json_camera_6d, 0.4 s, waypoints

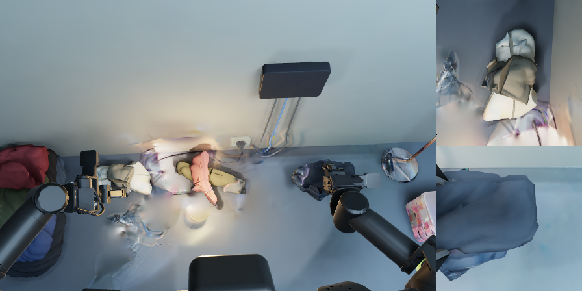R 391 116 1291, 3 -1 100, 5 100 1, 65. L -366 163 1162, -3 16 99, 100 -8 4, 107. Camera 1328, 0 -41 -91
{"right": {"position": [0.391, 0.116, 1.291], "rotation": [0.998, -0.051, -0.030, 0.051, 0.999, 0.006], "gripper": 0.065}, "left": {"position": [-0.366, 0.163, 1.162], "rotation": [-0.088, -0.984, 0.153, 0.996, -0.083, 0.040], "gripper": 0.107}}

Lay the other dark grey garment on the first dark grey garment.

{"right": {"position": [0.392, 0.123, 1.293], "rotation": [0.998, -0.052, -0.030, 0.052, 0.999, -0.003], "gripper": 0.089}, "left": {"position": [-0.366, 0.162, 1.162], "rotation": [-0.088, -0.984, 0.154, 0.996, -0.083, 0.039], "gripper": 0.107}}
